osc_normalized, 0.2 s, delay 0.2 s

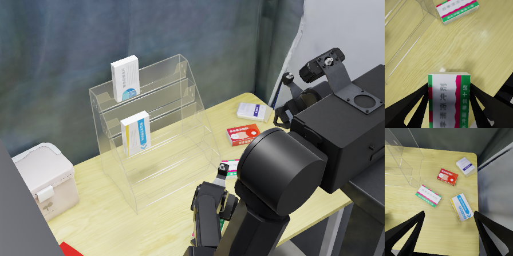R 369 -264 207, 57 0 -82, 0 -100 0, 99. L 309 71 89, 31 -38 -87, -83 -55 -6, 70. Camera -417 740 1270, 58 -47 -67, -63 -78 0

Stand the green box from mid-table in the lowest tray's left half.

[0.000, 0.000, 0.000, 0.000, 0.000, 0.000, -0.98, 0.121, 0.042, 0.088, -0.134, -0.205, 0.148, -0.33]
